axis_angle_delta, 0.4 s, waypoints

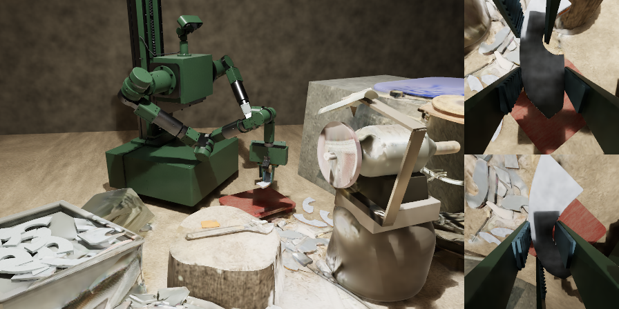R 590 -178 232, 1 0 -100, -100 -6 -1, 30. L 564 -122 225, 15 -46 -87, -96 -28 -1, 50. Base. Camera 1064 -1509 857, -41 85 -34, 90 43 0

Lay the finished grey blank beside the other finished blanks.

right position: 0.0 0.0 0.0; rotation: -0.05 -0.74 -0.67 0.1; gripper: 6.5
left position: 0.0 0.0 0.0; rotation: -0.15 0.47 0.87 0.2; gripper: 0.8
base: 0.0 0.0 0.0
